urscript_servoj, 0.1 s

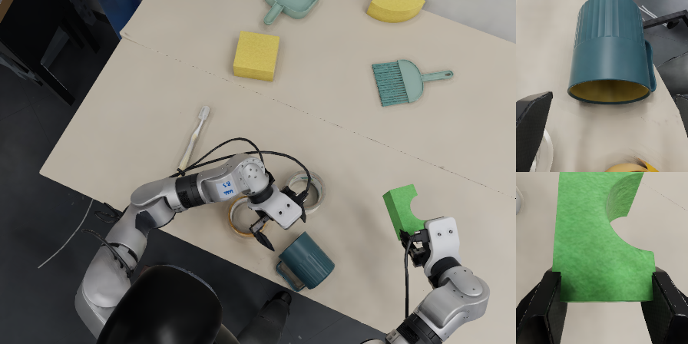R joints -58 -62 11 43 16 28 73, 374 -282 129, 55 50 -67, 67 -74 -1, 41. L joints -70 24 -42 12 -13 35 -77, 254 -70 98, -29 -70 -65, -94 33 7, 84. Camera 134 -65 928, 24 13 -96, 47 -88 0
servoj([-1.0036, -1.0806, 0.1882, 0.7563, 0.2759, 0.4879, 1.2800]) # right
rq_move(132) # right
servoj([-1.2181, 0.4168, -0.7313, 0.2075, -0.2245, 0.6095, -1.3470]) # left
rq_move(2) # left

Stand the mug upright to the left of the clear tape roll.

rq_move(255) # right
servoj([-1.1709, 0.2936, -0.8001, 0.2622, -0.1688, 0.5876, -1.2391]) # left
rq_move(0) # left
